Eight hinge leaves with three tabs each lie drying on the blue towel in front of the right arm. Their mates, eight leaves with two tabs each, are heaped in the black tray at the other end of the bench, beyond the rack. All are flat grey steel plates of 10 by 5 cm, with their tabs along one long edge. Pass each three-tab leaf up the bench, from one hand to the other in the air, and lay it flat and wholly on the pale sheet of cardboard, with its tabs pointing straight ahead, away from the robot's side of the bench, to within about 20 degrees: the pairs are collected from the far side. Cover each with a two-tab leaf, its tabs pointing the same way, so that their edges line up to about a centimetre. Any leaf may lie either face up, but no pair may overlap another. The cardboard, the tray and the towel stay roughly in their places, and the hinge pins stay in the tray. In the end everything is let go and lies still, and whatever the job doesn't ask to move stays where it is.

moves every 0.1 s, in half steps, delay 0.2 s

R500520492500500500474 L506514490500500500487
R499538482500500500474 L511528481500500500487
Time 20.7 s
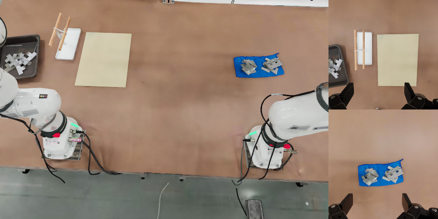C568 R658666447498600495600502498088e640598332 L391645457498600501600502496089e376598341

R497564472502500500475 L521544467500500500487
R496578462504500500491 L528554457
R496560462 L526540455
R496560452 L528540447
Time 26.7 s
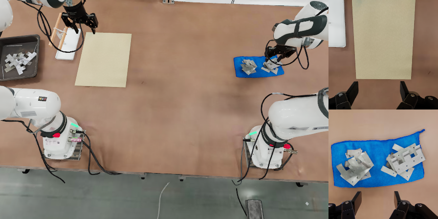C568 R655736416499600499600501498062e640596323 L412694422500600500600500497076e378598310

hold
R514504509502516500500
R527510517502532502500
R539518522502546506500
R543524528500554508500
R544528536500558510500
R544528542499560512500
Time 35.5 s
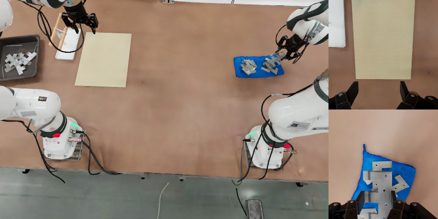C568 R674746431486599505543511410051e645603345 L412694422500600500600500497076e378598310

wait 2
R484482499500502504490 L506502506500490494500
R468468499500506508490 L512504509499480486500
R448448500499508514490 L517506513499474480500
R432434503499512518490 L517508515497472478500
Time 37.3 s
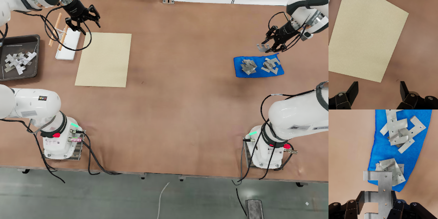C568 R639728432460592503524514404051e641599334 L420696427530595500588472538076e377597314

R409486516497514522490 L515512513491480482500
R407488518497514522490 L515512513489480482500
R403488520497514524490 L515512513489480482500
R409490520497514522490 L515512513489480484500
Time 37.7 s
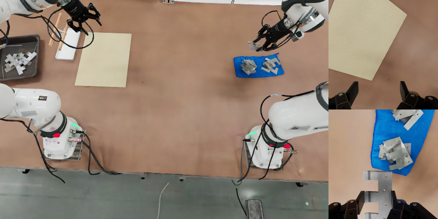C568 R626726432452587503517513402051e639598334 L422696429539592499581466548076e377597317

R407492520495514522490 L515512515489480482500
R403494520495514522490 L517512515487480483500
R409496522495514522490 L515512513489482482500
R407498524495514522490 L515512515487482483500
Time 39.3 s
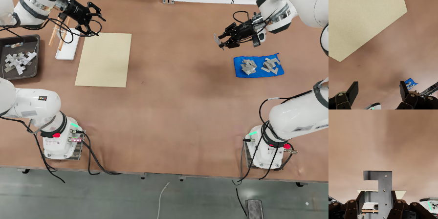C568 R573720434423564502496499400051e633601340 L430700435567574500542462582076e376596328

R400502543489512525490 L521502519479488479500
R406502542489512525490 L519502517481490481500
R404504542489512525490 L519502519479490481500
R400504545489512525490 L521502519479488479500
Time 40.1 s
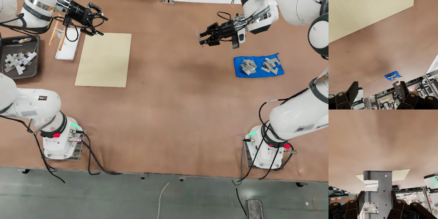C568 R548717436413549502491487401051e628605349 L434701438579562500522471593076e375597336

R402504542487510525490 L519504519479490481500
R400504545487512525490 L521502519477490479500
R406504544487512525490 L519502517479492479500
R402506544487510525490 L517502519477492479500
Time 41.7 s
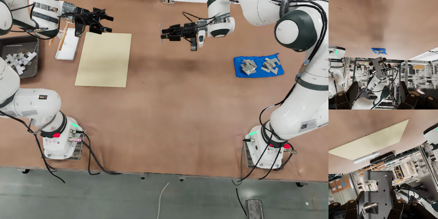C568 R497712440401516499495462408051e614622368 L442703444595532499498508600076e374602354

R400512547483512527490 L517504521473496477500
R416512546485512523490 L515504517477498481500
R416516544487512519490 L517506519475498479500
R422516544489510515490 L517506519475498479500
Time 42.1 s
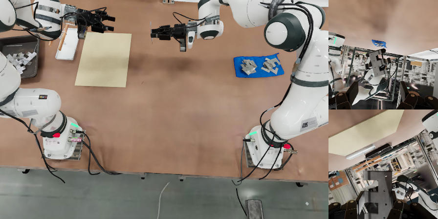C568 R482712440400506498499456410051e609630373 L444703446597522499496521598076e373605360

R432514545490512510490 L515506517477498481500
R438516545492512508490 L515508517477500481500
R446518544494512504490 L515506517479500483500
R452520544494514504490 L515504515479502483500
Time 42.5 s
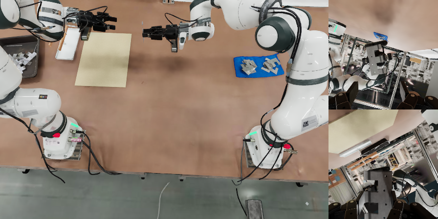C568 R474711440400502497502454411051e605635375 L446704447599515499496530595076e373607365

R460522544494514504490 L515504513483502485500
R466522542494514504490 L513504513483502485500
R470524541494514504490 L513504511483502487500
R472524543494514502490 L513504511483502487500
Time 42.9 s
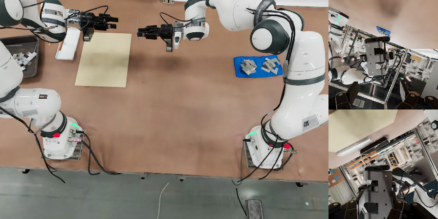C568 R468711440400502497502454411051e602638375 L447704449600509499498538592076e373610369

R474524541494512502490 L513504511483502487500
R472522541494512502490 L515504511485502485500
R478524539494512504490 L512504509487502489500
R486526539494512502490 L508506508492502490500
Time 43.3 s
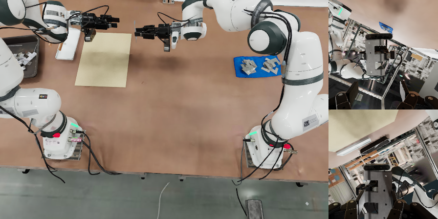C568 R465711441400502497502454411051e600639375 L448704450600504499500545589076e372612372

R490526536494512502490 L506504506494502494500
R494526538492512502490 L504502504496502494500
R494524536494512502490 L506500504
R494524536494512502490 L506500504
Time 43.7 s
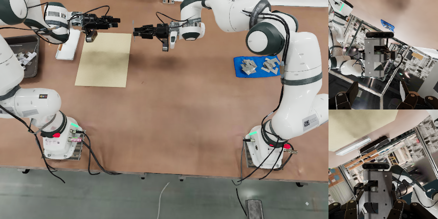C568 R464711441400502497502454411051e600640375 L449705450600502499500547588076e372613373

R494526536494512502490 L506500504
R496526534494512502490 L506502502
R496526534494512502490 L504502502
R496526534494512502490 L504502502
R494526534494512502490 L504502504
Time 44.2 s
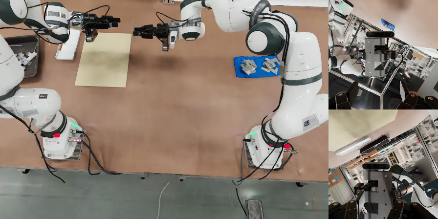C568 R464711441400501497502454411051e600641376 L449704450600501498501548588076e372613373

R494524534494512502490 L504502502
R495520530494510504490 L504502502
R495516528496510504490 L504502502
R497514526496510504490 L504502502
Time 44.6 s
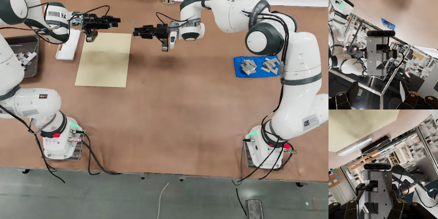C568 R464712442400502499500453412051e599641376 L449704450600501498501548588076e372614374

R497512526496508502490 L504502502
R497512524496508502490 L502502502
R497512524496508502490
R497512524496508502490
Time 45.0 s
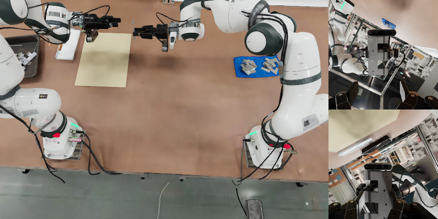C568 R464712443400502499500453412051e599642376 L449705451600500498502548588076e372614374

R497512524496508502490
R497512522496508502490
R497514522496508502490
R497514522496508502490
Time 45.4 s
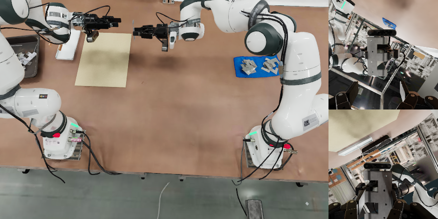C568 R464712443400501499500453412051e599642376 L449705451600500498502548587076e372614375

R497514522496508502490
R497514522496508502490
R497514522496508502490 L520502497
R499512520496508502490 L540502496
R499508516498506502490 L558504495
R502502510 L564510495
R502498508 L558514497
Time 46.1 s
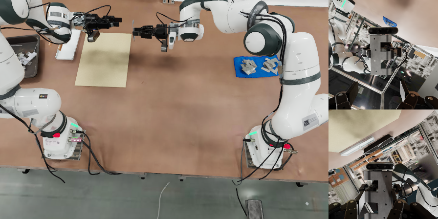C568 R463714445400501502498451413051e599643377 L453703451600498497503548587076e373614375

R504496506 L550516498
R504496506 L540516500502498506500
R504496504 L534516502502498506500
R504498504 L530514503502498506500
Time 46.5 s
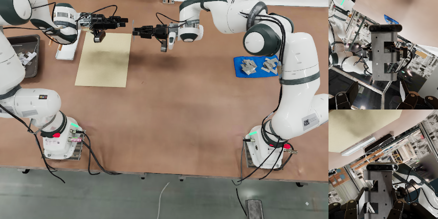C568 R463714445400501502498451413051e599644377 L460703450600498497504549587076e375615375

R504498504 L522514503
R504498504 L522514503
R504498504 L524514505
R504498504 L526514505
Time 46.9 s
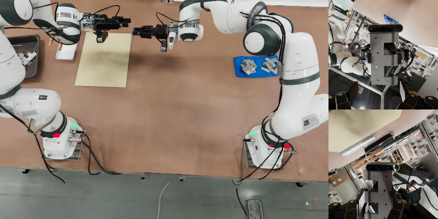C568 R463714445400501502497451413051e599644377 L463704449600498497503549587076e376615375

R504498502 L526514503
L520514503
L516514503
L512514503
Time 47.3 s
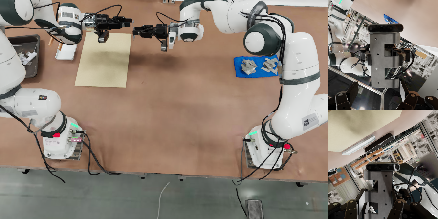C568 R463714446400501503497451413051e599644377 L465704449600498497503549587076e376615375

L510514504
L510514504
L510514504
L510512504
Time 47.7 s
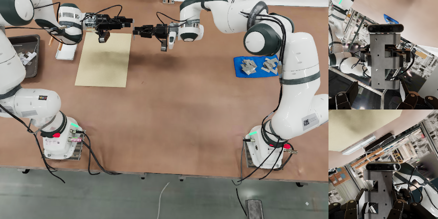C568 R463714446400501503497451413051e599644377 L465704450600498498503549587076e377615375

L506508502
L502506502
L498504502
L496502502
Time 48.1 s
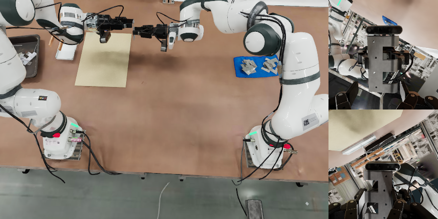C568 R463714446400501503497452412051e599644377 L467705450600500498502549587076e377615375

L498502502
hold
L496502502
L496502500
L496502500
L496502500
L496502500
L496504500
L496504500
L496502500
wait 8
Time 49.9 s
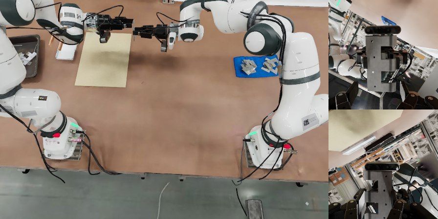C568 R463714446400501503497452412051e599644377 L466705450600500498501548588076e377615375

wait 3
L502500496500502500460
L502500496500502500460
L500500498500502500460
L500500498500502500472
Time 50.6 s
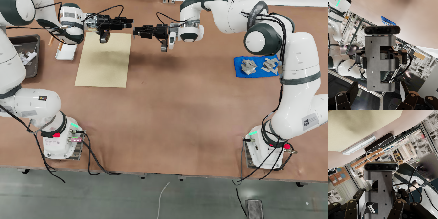C568 R463714446400501503497452413051e599644377 L466705450600500498502548588060e377615376

L502498494500502500481
L502498494500502500481
L502498494500502500481
L502498494
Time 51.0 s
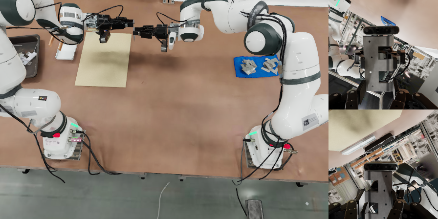C568 R463714445400501503497452412051e599643377 L466706451600501499501548588051e378615376

L502498494
L502498494
L502498494
L502498494
L502498494
L502498494
L502498494
L502498494
L502498494
L502498494
L502498494
L502498494
L502498494
L502498494
L502498494
L502498494
R500502504500500500514 L502498494
R500502504500500500511 L502498494
R500500504500500500511 L502498494
R498500502500500500505
L494502502
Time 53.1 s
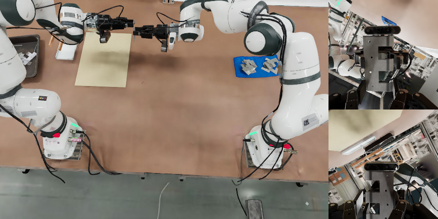C568 R464714446400501503497452412063e599644377 L467705450600500497502548588051e378615376

L496502502
L496502502
L496502502
L496502502
L496502502
L496502502
R510500502 L476502503
R522500501 L454502502500500504490
R538500500502500498500 L436508499507500518490
R554500500504500496500 L426508495511498530490
R568500489506498490500 L429512489514496539490
